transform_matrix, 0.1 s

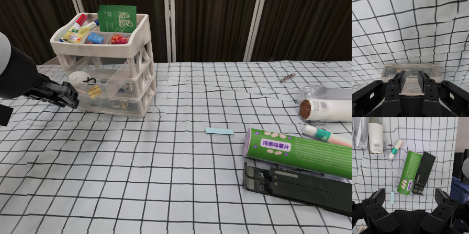R 332 -252 315, -1 0 -100, -100 1 1, 85. L 395 266 144, 54 -12 -84, 22 98 0, 26. Camera 78 27 378, 74 2 -67, 0 -100 -3
right matrix: -0.013 -1.000 -0.006 0.332 -1.000 0.013 0.003 -0.252 -0.003 0.006 -1.000 0.315; gripper: 0.085
left matrix: -0.816 0.216 0.535 0.395 0.183 0.976 -0.116 0.266 -0.548 0.003 -0.837 0.144; gripper: 0.026

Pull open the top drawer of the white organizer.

left matrix: -0.830 0.216 0.514 0.386 0.182 0.976 -0.116 0.267 -0.527 -0.002 -0.850 0.139; gripper: 0.010
